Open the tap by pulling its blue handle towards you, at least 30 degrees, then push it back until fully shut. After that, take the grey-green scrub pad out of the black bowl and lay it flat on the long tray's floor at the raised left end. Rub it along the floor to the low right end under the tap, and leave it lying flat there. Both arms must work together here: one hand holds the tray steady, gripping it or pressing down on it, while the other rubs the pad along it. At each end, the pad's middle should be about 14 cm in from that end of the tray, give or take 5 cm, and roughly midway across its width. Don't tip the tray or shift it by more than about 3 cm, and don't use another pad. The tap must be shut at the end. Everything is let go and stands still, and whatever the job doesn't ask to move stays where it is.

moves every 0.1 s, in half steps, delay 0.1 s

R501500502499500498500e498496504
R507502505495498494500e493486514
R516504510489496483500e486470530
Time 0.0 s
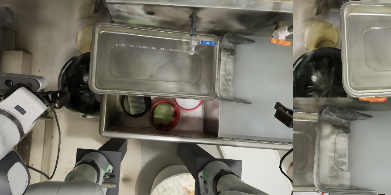C587 R610642251505588548600498492087e577597103 L430643266503588547599503490088e433597115

R525506518481492474500e476448553
R537508526472488463500e467428579
R544512539463482455500e461410610
R547520552452476451500e462396637
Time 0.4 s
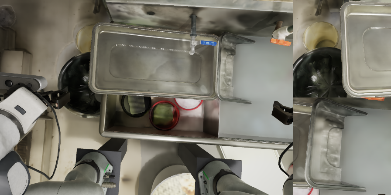C587 R612644253515590541599484498087e575592110 L430643266503588547599503490088e433597115

R542530564445470449500e468390663
R533542579438464453500e480392687
R521556592435456458500e494402704
R507570603432450465500e511414719
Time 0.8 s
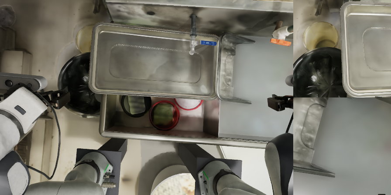C587 R615650262533592521590463521087e571579131 L430643266503588547599503490088e433597115

R493586612433444472500e532432725
R475600618434438479500e551452727
R458610622437434489500e570472724
R440614622442432501500e586492716
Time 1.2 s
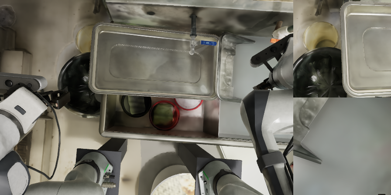C587 R610666277542591503573464559087e575571160 L430643266503588547599503490088e433597115

R424612622448432512500e603512705
R414602619457432520500e615528690
R406590616463434525500e621544673
R399572614471436531500e625558653
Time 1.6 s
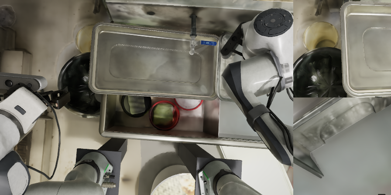C587 R598683292537593495549485586087e587572186 L430643266503588547599503490088e433597115

R398548612482442538500e635568633
R411524609489452540500e634574613
R426504602495460541500e627576592
R441490592499466540500e615576574
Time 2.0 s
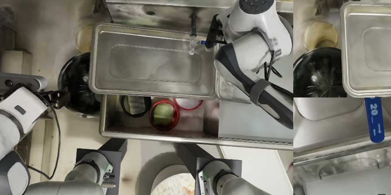C587 R582690307520598496525499597087e603580202 L430643266503588547599503490088e433597115

R453480582501472536500e602572558
R468474568504476530500e587564543
R479472553503482523500e569554531
R488478536503486516500e551538521
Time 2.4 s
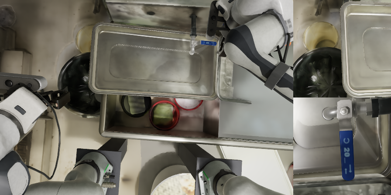C587 R576688317504600500514500599087e615588210 L430643266503588547599503490088e433597115

R494484521502492509500e530524512
R498488510500494503500
R501490504
R504490502500494497500
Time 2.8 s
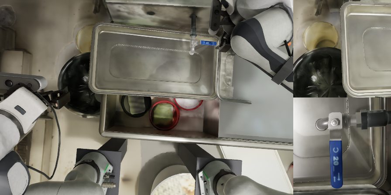C587 R575687319499600500513500599087e619591212 L430643266503588547599503490088e433597115

R504490502500494497500
R504490502500494497500
R504492502
R504496502
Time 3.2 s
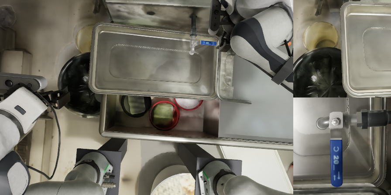C587 R575686320501600500511500599087e619591212 L430643266503588547599503490088e433597115

hold
hold
hold
hold
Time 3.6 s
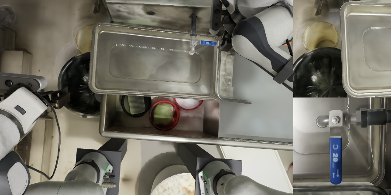C587 R575686320500600500510500599087e620592212 L430643266503588547599503490088e433597115

hold
hold
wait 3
R494528499500502500460
R489558499500504500460
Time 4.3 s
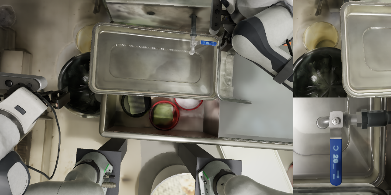C587 R575686320500600500510500600086e620592212 L430643266503588547599503490088e433597115

R487558497500504500462
R483574501500506500477
R483582504503506500492
R484578505503506500500
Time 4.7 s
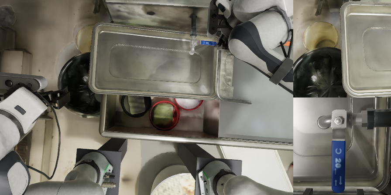C587 R575694319500600499509501600048e621595214 L430643266503588547599503490088e433597115

R485572504503506500500
R488556505503506500495
R491542505503508500495
R493526504504508499483
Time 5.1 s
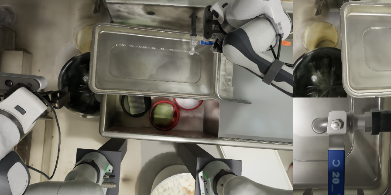C587 R574702319500600498509502600042e622598217 L430643266503588547599503490088e433597115

R493516504504506499488
R492512499504510499477
R492510496503514500488
R491510489502526499470
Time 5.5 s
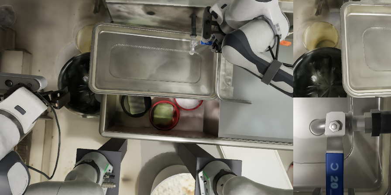C587 R573703319499600499511501599019e622598217 L430643266503588547599503490088e433597115

R490510482500534500481
R488510473500546500482
R485510469500556503482
R480510462498562504482
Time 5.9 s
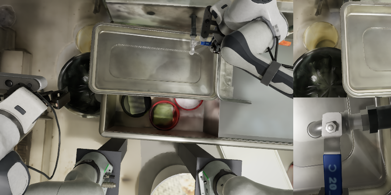C587 R573703317501600498526502597018e622597216 L430643266503588547599503490088e433597115

R477510462499564506490
R474510465501564507490
R472508469501558507490
R471508474501552507490
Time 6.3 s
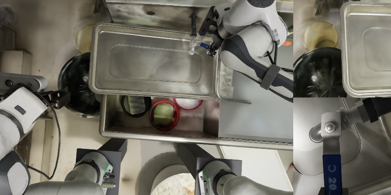C587 R571704313499600496551504586018e621594214 L430643266503588547599503490088e433597115

R475508482502538506490
R475508485502536506490
R472508484502536506490
R470508483502540506490
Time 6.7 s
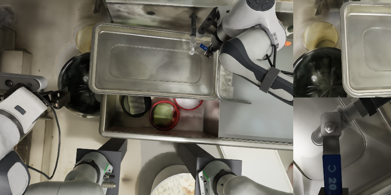C587 R570704310498600495563505578018e620592213 L430643266503588547599503490088e433597115

R470508486502538506490
R474508490502530506490
R476508493504522507490
R479508496505516506490
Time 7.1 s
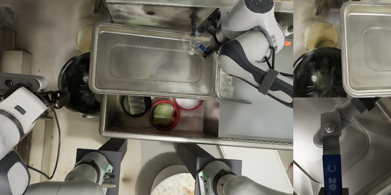C587 R569704309498600494571506571018e619591212 L430643266503588547599503490088e433597115

R480508498505514506490
R480508498505512506490
R480508498505512506490
R480508498504512507490
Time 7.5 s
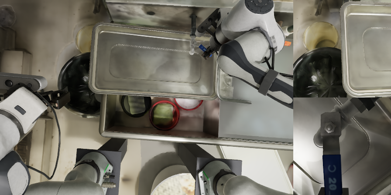C587 R569704309497600495571505570018e619591212 L430643266503588547599503490088e433597115

R480508498504512507490
R480508498504512507490
R480508498504512507490
R480508498504512507490
R480508498504512507490
R480508498504512507490
R489508506505496506490
R499508514507478505490
R504508520507462505490
R509508526507452502490
R510508531506448501490
R510508531504444499490
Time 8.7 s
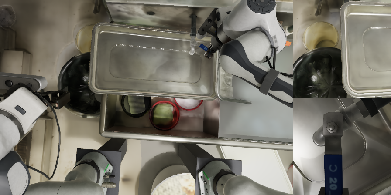C587 R571704311498600498554503584018e619592212 L430643266503588547599503490088e433597115

R508508532504444499490
R507508533503444497490
R503508523502462499490
R501508520499466498490
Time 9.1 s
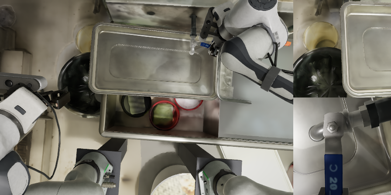C587 R573703316499600500529500596018e621594214 L430643266503588547599503490088e433597115

R500508518499470498490
R499508521499468498490
R499508514499478498490
R499508514499480498490
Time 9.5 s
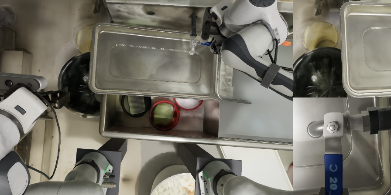C587 R573703319500600501514499599018e622596216 L430643266503588547599503490088e433597115

R498508517499480498490
R499508514499482498490
R499508514499484498490
R497508515500486500490
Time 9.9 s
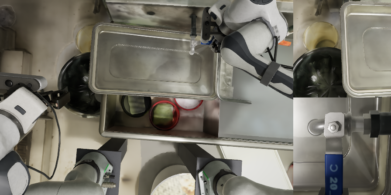C587 R573703320501600500507499600018e622598217 L430643266503588547599503490088e433597115

R497508515500488500490
R497508515501490502490
R497508515503492500490
R497508515503494500490
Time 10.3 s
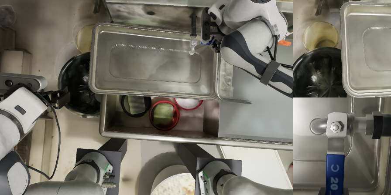C587 R573703320501600500504500600018e622598218 L430643266503588547599503490088e433597115

R497508515503494500490
R497508515
R497508515
R497508515
R497508515
R497508515
R497508515
R497508515
R497508515
R496508511501504502529
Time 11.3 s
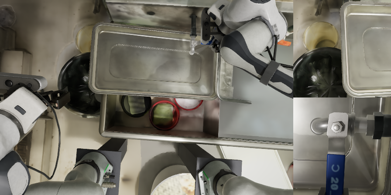C587 R573703320501600500503500600018e622598218 L430643266503588547599503490088e433597115

R495508504501512502529
R487472500501512502529
R479438494500510503521
R456436474498496501509
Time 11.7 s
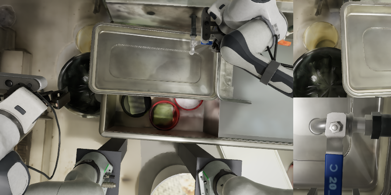C587 R572701321501600501504499600047e621598217 L430643266503588547599503490088e433597115

R438448450496484498500
R442468442495482497500
R440488430493476495500
R439500426494470492500
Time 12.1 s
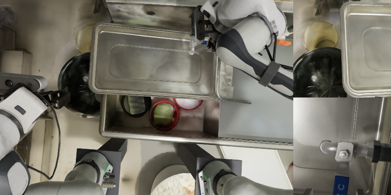C587 R563695317500600501494499600048e620596217 L430643266503588547599503490088e433597115

R449504431494472492500
R445504429495470491540
R443504430495468488540
R451502437498470488538
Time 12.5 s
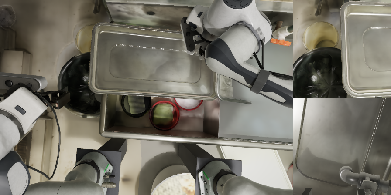C587 R552696309500600499477501597061e618595217 L430643266503588547599503490088e433597115

R450504435499468486526
R448506437500466484514
R457506442501470486500
R453506440501468486500
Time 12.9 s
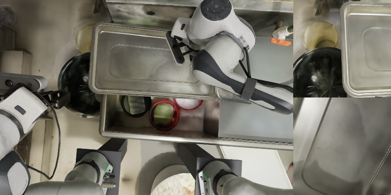C587 R541697302503600498460503591087e615594218 L430643266503588547599503490088e433597115

R452506438501466486500
R460506445501470486500
R456506443503468485500
R451508440503466485500
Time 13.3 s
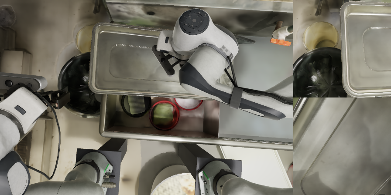C587 R532698295505600499444504583087e612594219 L430643266503588547599503490088e433597115

R458506446504470486500
R453506443504468486500
R452508441504466486500
R461506446504470486500
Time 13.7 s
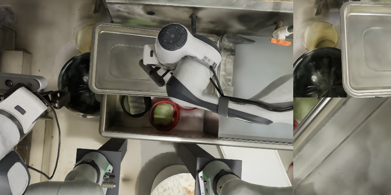C587 R521698288508600501431505572087e608594220 L430643266503588547599503490088e433597115

R457508445504468486500
R452508444504464486500
R459508450504468486500
R454508447504468486500
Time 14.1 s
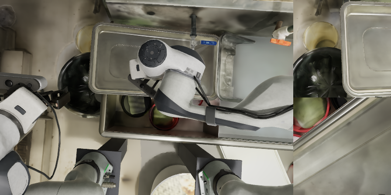C587 R512699281510599504419506558087e603594222 L430643266503588547599503490088e433597115

R449510444505466488500
R458510449504470489500
R454518447504468489500
R453524446504464489500
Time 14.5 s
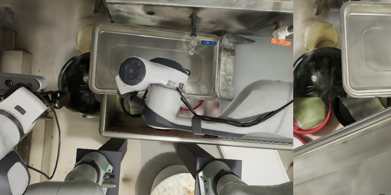C587 R502700274512599508410508543087e597594223 L430643266503588547599503490088e433597115

R459526453505470491500
R457538450504468492500
R453548448504466492500
R458548455502470493500
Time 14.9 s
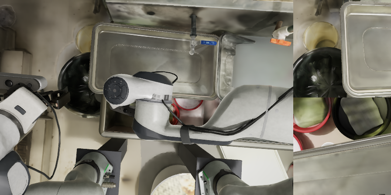C587 R494702268514598513404510527087e591594224 L430643266503588547599503490088e433597115

R455560454501468494500
R453570456502464496500
R461566462500468497500
R464576459500468497500
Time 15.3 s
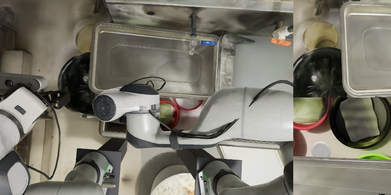C587 R487710262515597518401513509087e584597227 L430643266503588547599503490088e433597115

R467584463500464497500
R473576468502468499500
R478586467500474497500
R482590468499480498500
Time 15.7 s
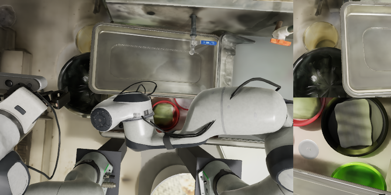C587 R482720258513597522401515493087e579603231 L430643266503588547599503490088e433597115

R487584472499484498500
R492590481498490501500
R495594488
R499586493
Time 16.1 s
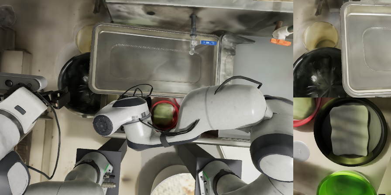C587 R480732256512596523402516484087e575608234 L430643266503588547599503490088e433597115

R501592494
R498590494
R496584493500506503500
R496560493500506503500
